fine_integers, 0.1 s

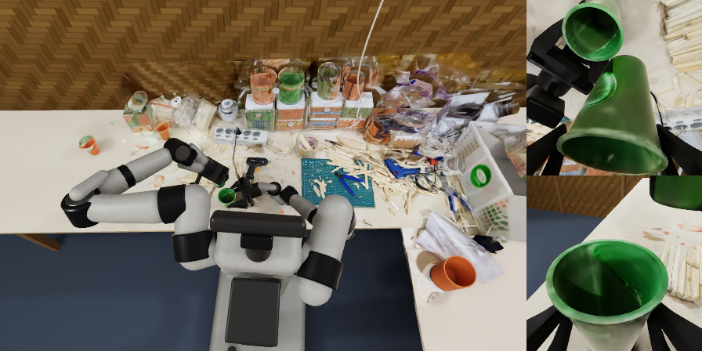R 301 147 49, -33 93 -17, 94 34 1, 57. L 335 171 198, 24 -28 -93, 50 86 -13, 68. Camera -199 -22 1207, 47 3 -88, 6 -100 0
30126,14685,4899,-10483,-15015,-8895,5731,33486,17107,19808,7050,27224,-3109,6826

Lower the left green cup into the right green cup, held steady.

30113,14672,4880,-10496,-15024,-8891,5213,31035,15333,18486,8336,27123,-3342,6392
